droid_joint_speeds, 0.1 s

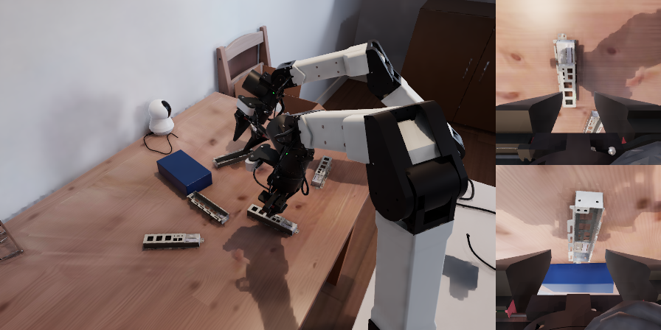R joints 12 144 123 -43 -24 -48, 551 -107 54, 30 51 -81, -90 44 -6, 58. L joints -37 105 77 -50 -9 -35, 324 98 78, 24 1 -97, -1 100 1, 41. Camera 92 581 628, 42 -66 -62, -85 -53 0

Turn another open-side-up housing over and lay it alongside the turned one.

[0.02, 0.13, 0.32, -0.36, 0.13, -0.24, 0.34, 0.00, 0.00, 0.00, 0.00, 0.00, 0.00, 0.53]
